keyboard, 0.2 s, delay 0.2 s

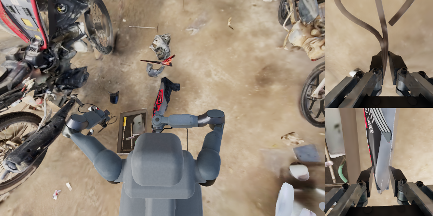R -57 1308 368, -8 99 10, 100 8 -1, 28. L -556 1460 429, -20 98 -2, 78 14 -61, 11. Camera 1522, -1 92 39, 100 1 0

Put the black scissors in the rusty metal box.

L> a1 f1 x11
